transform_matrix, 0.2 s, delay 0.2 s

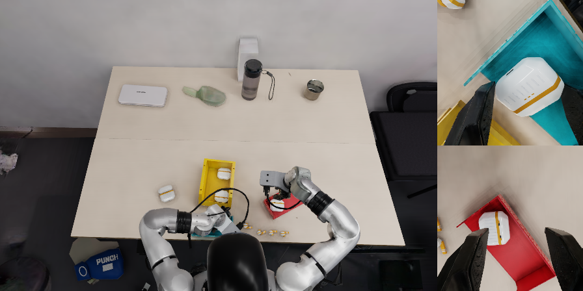R 288 -176 95, 4 25 -97, 97 -23 -2, 49. L 201 18 18, -1 -13 -99, -64 76 -10, 55. Camera 49 33 998, 43 -2 -90, -6 -100 -1
right matrix: 0.226 0.974 0.036 0.288 0.942 -0.227 0.248 -0.176 0.250 -0.022 -0.968 0.095; gripper: 0.049
left matrix: -0.767 -0.641 -0.006 0.201 -0.635 0.761 -0.135 0.018 0.091 -0.099 -0.991 0.018; gripper: 0.055

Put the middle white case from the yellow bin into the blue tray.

right gripper: 0.048
left matrix: -0.768 -0.640 -0.006 0.201 -0.634 0.763 -0.124 0.019 0.084 -0.091 -0.992 0.018; gripper: 0.070
